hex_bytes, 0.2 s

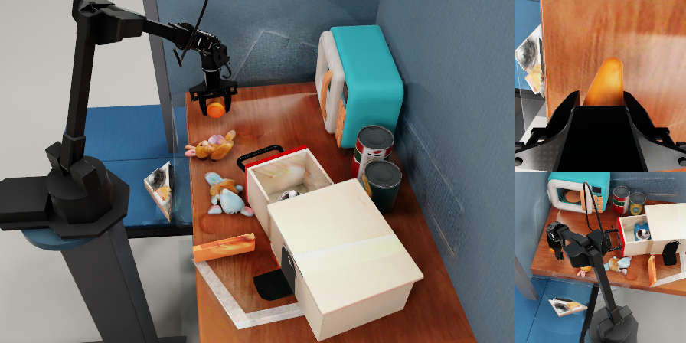R -89 764 888, 2 100 1, 98 -2 22, 38. Camera 810, 0 74 67, 100 0 0

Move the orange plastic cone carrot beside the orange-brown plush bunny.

80B8088738067FB808644
